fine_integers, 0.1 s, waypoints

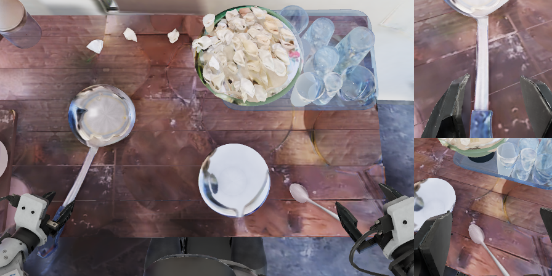R 165 -277 244, 74 33 -58, 38 -92 -3, 80. L 164 311 80, 69 -30 -66, -37 -93 3, 45. Camera 150 -7 865, 19 0 -98, 0 -100 0
16498,-27694,24447,-25814,-4957,-13127,7980,16366,31075,7979,26608,-4881,11929,4457

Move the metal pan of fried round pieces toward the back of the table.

16497,-27692,24448,-25814,-4958,-13127,7980,16454,31374,5909,26501,-5143,12083,4394
